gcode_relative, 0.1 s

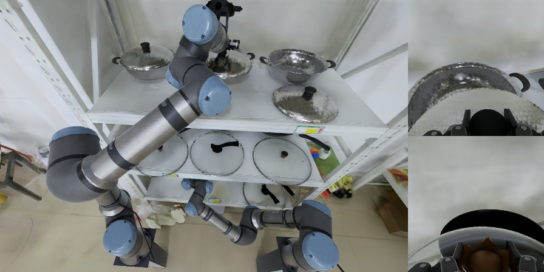R 602 59 182, 87 -40 -28, -42 -91 0, 52. L 576 8 985, 86 -24 -46, -27 -96 0, 42. Camera -121 45 1239, 66 4 -75, 6 -100 0

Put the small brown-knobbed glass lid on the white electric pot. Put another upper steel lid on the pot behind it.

T1 G91 G1 X15.2 Y-13.0 Z-0.1 A0.0 B0.0 C-1.8 S11.7
T2 G91 G1 X20.1 Y0.6 Z-0.2 A0.0 B0.0 C-0.9 S1.3
